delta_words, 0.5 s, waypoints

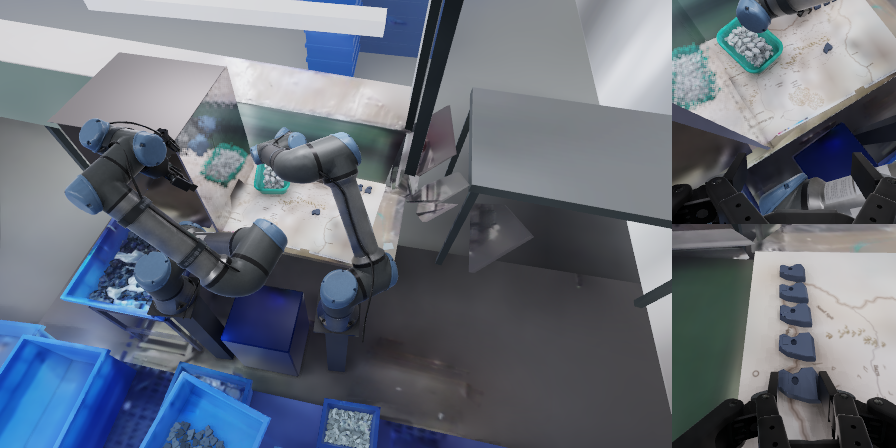R -12 1233 1090, 71 67 -22, -29 -1 -96, 36. L -461 835 734, 33 89 32, 71 -1 -70, 87. Camera 1250, 0 83 56, 100 0 0

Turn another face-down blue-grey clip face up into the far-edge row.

R left 9 up 23 near 19 tipnear 11 ccw 7 tipleft 8 open 20 L right 0 open 1
